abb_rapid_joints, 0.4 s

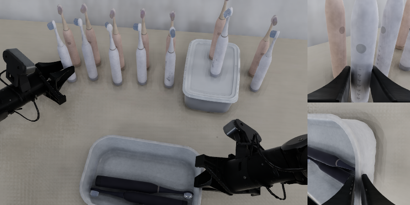R joints 11 98 -36 69 42 -43, 243 -116 66, 5 64 -77, -6 -77 -64, 7. L joints 11 140 -65 54 -67 -17, 515 234 55, 78 -60 -20, -61 -79 -1, 24. Camera -3 -40 727, 54 5 -84, 9 -100 0
T_ROB_R: MoveAbsJ [10.7,98.5,-36.1,68.6,41.7,-43.3], vmax, fine, tool0;
T_ROB_R: g_MoveTo 6.5;
T_ROB_L: MoveAbsJ [10.8,139.8,-64.8,53.6,-67.4,-17.1], vmax, fine, tool0;
T_ROB_L: g_MoveTo 23.7;

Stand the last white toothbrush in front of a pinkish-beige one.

T_ROB_R: MoveAbsJ [10.7,98.5,-36.1,68.6,41.7,-43.4], vmax, fine, tool0;
T_ROB_R: g_MoveTo 30.0;
T_ROB_L: MoveAbsJ [10.8,139.8,-64.9,53.8,-66.5,-17.3], vmax, fine, tool0;
T_ROB_L: g_MoveTo 41.8;
